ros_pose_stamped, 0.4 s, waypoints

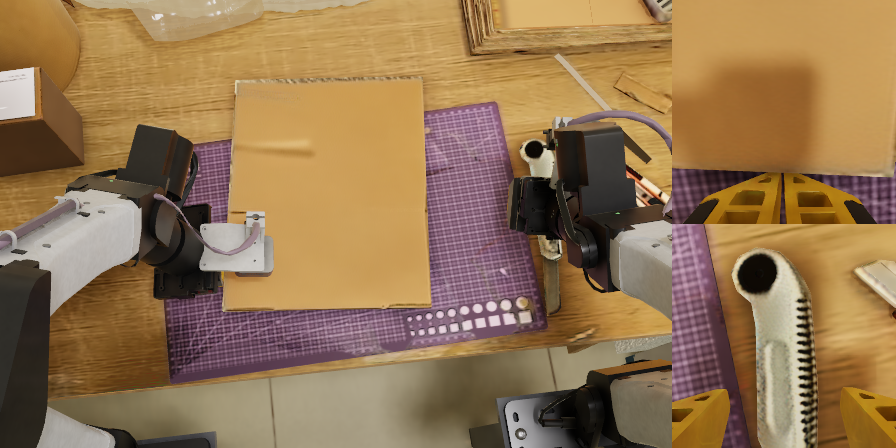R 262 -264 38, 47 -8 -88, -17 -99 0, 56. L 231 147 19, -2 -25 -97, -100 7 0, 0. Camera 3 5 868, 30 -1 -95, -11 -99 -3
right_pose: {position: {x: 0.2619, y: -0.2639, z: 0.0384}, orientation: {x: 0.965, y: -0.082, z: 0.246, w: 0.021}}
right_gripper: {position: 0.0559}
left_pose: {position: {x: 0.2306, y: 0.1473, z: 0.0187}, orientation: {x: 0.675, y: -0.727, z: 0.087, w: 0.094}}
left_gripper: {position: 0.0000}

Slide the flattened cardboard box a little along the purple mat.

right_pose: {position: {x: 0.2568, y: -0.2638, z: 0.0162}, orientation: {x: 0.970, y: -0.082, z: 0.229, w: 0.021}}
right_gripper: {position: 0.0550}
left_pose: {position: {x: 0.2124, y: 0.1141, z: 0.0170}, orientation: {x: 0.695, y: -0.708, z: 0.080, w: 0.095}}
